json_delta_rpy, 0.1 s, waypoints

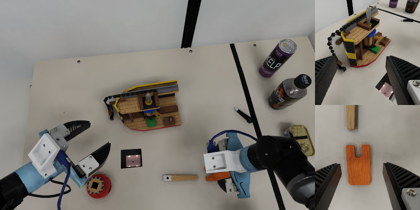R 176 -229 48, 0 21 -98, 100 -5 -1, 62. L 281 104 155, 57 -71 -41, -78 -62 0, 71. Camera 121 -39 710, 38 -4 -92, -11 -99 0

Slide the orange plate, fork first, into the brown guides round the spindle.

{"right": {"position": {"x": -7.2, "y": -17.3, "z": 0.5}, "rotation": {"roll": 2.5, "pitch": -0.2, "yaw": 0.6}, "grip": 0.71}, "left": {"position": {"x": 0.0, "y": 0.0, "z": 0.7}, "rotation": {"roll": -0.1, "pitch": 0.0, "yaw": 0.4}, "grip": 0.75}}
